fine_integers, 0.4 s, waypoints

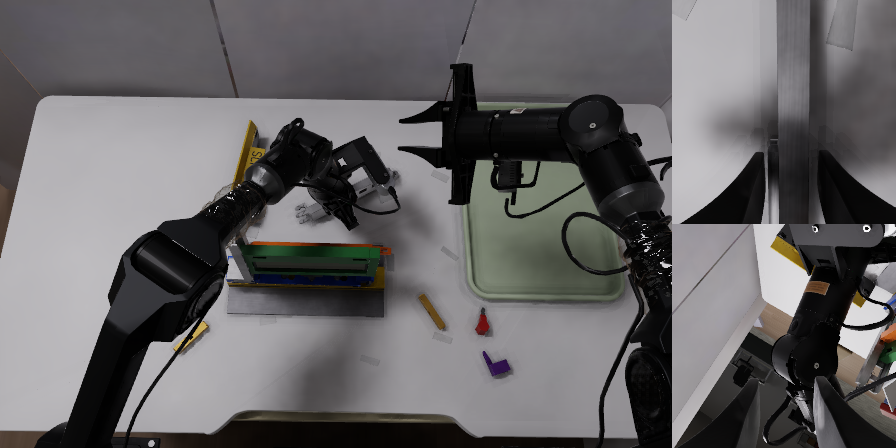R 407 -93 297, 31 76 -56, -85 -4 -53, 27. L 442 -3 30, 13 -22 -97, -87 -50 -1, 27. Camera 32 2 929, 37 0 -93, 2 -100 1
40719,-9255,29714,-17595,12951,2790,2700,44164,-347,3024,25924,-15003,3468,2682

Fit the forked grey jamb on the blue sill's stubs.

40628,-9306,29753,-17632,12965,2761,2758,44102,-420,3304,25863,-15047,3424,2624
